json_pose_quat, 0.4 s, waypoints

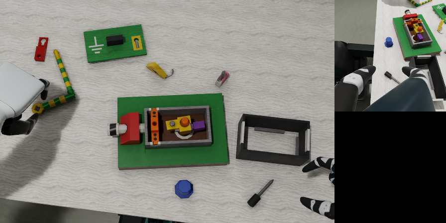R 368 -221 231, 1 74 -67, 100 -2 0, 44, tips -6 60 201, 1 118 199, -12 80 139, -35 88 135, -57 99 133. L 467 294 163, 2 -9 -100, 98 -20 4, 29, tips -15 82 184, -7 164 173, 5 111 123, 28 117 119, 51 127 115. Camera 196 -3 1006, 33 5 -94, 14 -99 0
{"right": {"position": [0.368, -0.221, 0.231], "rotation": [0.283, -0.652, -0.641, -0.289], "gripper": 0.044, "thumb": [-0.006, 0.060, 0.201], "index": [0.001, 0.118, 0.199], "middle": [-0.012, 0.080, 0.139], "ring": [-0.035, 0.088, 0.135], "little": [-0.057, 0.099, 0.133]}, "left": {"position": [0.467, 0.294, 0.163], "rotation": [0.043, 0.776, 0.629, -0.020], "gripper": 0.029, "thumb": [-0.015, 0.082, 0.184], "index": [-0.007, 0.164, 0.173], "middle": [0.005, 0.111, 0.123], "ring": [0.028, 0.117, 0.119], "little": [0.051, 0.127, 0.115]}}

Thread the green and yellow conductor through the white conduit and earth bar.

{"right": {"position": [0.354, -0.259, 0.228], "rotation": [0.294, -0.671, -0.596, -0.329], "gripper": 0.050, "thumb": [-0.006, 0.061, 0.201]}, "left": {"position": [0.493, 0.295, 0.125], "rotation": [0.111, 0.714, 0.691, -0.014], "gripper": 0.027}}
